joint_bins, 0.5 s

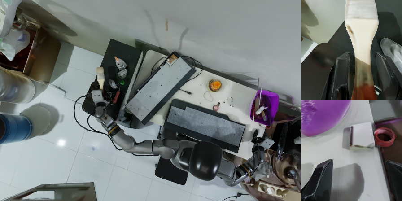R joints 12 -29 -33 2 23 21 32, 250 -375 33, 88 -7 -47, -9 -100 -1, 52. L joints 55 83 61 45 -74 26 -39, 153 565 189, 77 42 -48, 48 -88 1, 25. Camera 75 248 1243, 10 5 -99, 35 -94 -1

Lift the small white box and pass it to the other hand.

96 118 140 183 116 105 136 135 89 130 80 145 128 111 125 0
